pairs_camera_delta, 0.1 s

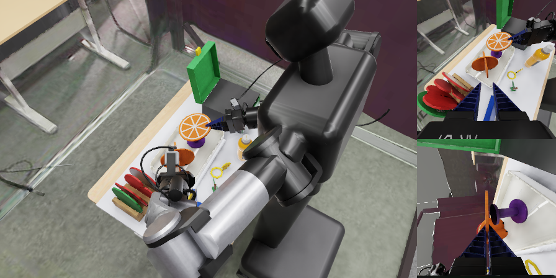R -2 -54 1300, -97 9 21, 23 55 80, 6. L -108 113 1098, -3 -29 96, 100 -4 2, 30. Camera 1182, 0 -55 -84

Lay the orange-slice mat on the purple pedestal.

R: position x=-1 y=+3 z=+5 rotation rx=+0.2 ry=-0.2 rz=+0.0 grip=-6 | L: grip=+1
